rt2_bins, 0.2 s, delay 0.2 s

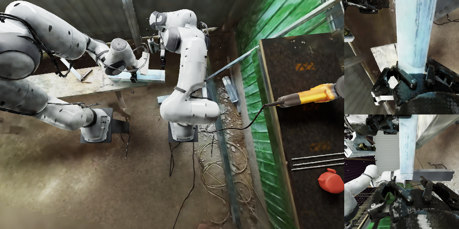R 354 -153 21, -100 5 1, -1 0 -100, 81. L 302 26 22, -1 0 -100, -100 5 1, 77. Camera -90 -208 936, 13 -1 -99, -1 -100 1

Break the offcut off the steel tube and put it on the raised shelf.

0 109 125 128 129 128 128 75 128 128 128 128 128 128 147
